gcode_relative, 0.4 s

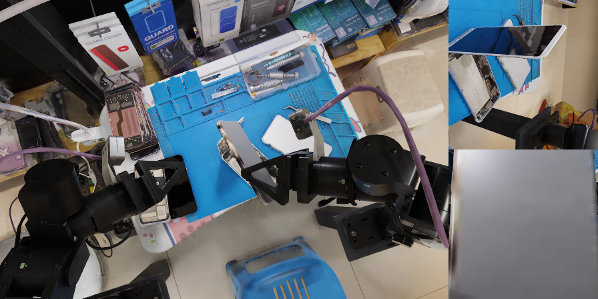R 181 -46 251, 39 80 -46, 6 -52 -85, 76. L 223 106 201, 22 -83 -51, 3 -51 86, 89. Camera 156 23 745, 15 -5 -99, -30 -95 0

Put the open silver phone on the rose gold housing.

T1 G91 G1 X-2.6 Y-25.7 Z-5.7 A-16.4 B-3.3 C-1.2 S60.9
T2 G91 G1 X2.3 Y20.6 Z-26.3 A16.6 B2.6 C-2.3 S89.4
